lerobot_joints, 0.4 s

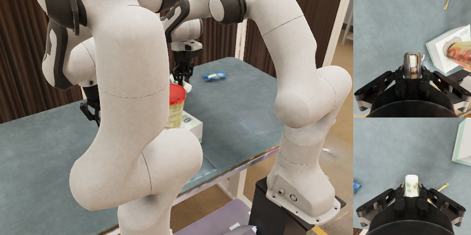R joints 10 40 -14 -92 14 119 105, 637 -266 66, -21 5 -98, -33 94 12, 36. L joints -5 -3 -3 -144 -15 134 -22, 428 161 150, -12 -16 -98, -32 -93 19, 47. Camera -422 427 764, 70 -43 -57, -53 -85 0
{"right_j1.pos": 9.6, "right_j2.pos": 40.4, "right_j3.pos": -14.3, "right_j4.pos": -92.4, "right_j5.pos": 13.6, "right_j6.pos": 118.9, "right_j7.pos": 104.9, "right_grip.pos": 42, "left_j1.pos": -5.2, "left_j2.pos": -2.8, "left_j3.pos": -2.7, "left_j4.pos": -143.5, "left_j5.pos": -14.9, "left_j6.pos": 134.3, "left_j7.pos": -22.1, "left_grip.pos": 55}

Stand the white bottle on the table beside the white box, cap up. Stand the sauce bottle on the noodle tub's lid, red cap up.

{"right_j1.pos": 5.7, "right_j2.pos": 27.7, "right_j3.pos": -9.7, "right_j4.pos": -113.8, "right_j5.pos": 22.4, "right_j6.pos": 134.6, "right_j7.pos": 88.2, "right_grip.pos": 0, "left_j1.pos": -3.4, "left_j2.pos": -4.9, "left_j3.pos": -1.4, "left_j4.pos": -131.7, "left_j5.pos": -13.0, "left_j6.pos": 111.5, "left_j7.pos": -32.0, "left_grip.pos": 8}
